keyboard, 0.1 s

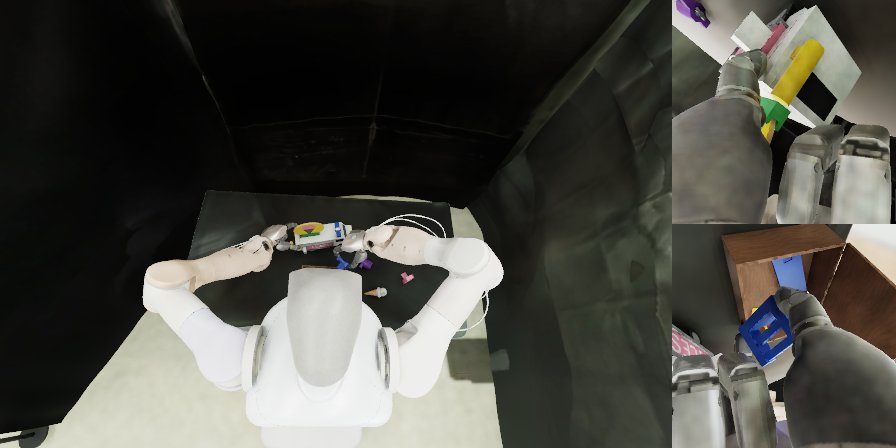R 64 1084 365, -13 96 -26, 73 -8 -68, 44, tips -50 -71 201, -48 -128 201, -22 -78 98, -3 -80 91, 16 -86 80. L -148 1137 480, 58 81 9, -17 2 99, 73, tips -54 57 198, -54 146 198, -25 78 97, -3 80 94, 15 86 83. Camera 1219, 2 90 44, 100 -2 0

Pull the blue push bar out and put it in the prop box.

R> a24 f11 s4 i2 q6 x18 L> x19
